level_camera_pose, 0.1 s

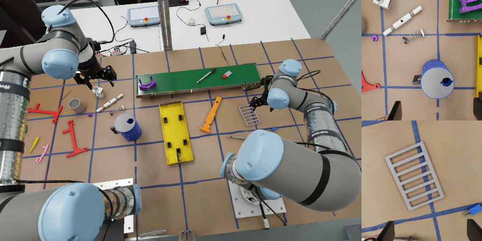R 419 877 464, 4 100 -6, 100 -5 -8, 88. L -344 631 454, -2 100 1, 99 2 16, 87. Camera 1019, -2 91 42, 100 2 0
R605719366504600494600495492088 L414658363498600501599502516087

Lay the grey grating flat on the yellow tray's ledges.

R602725369503600495592495461088
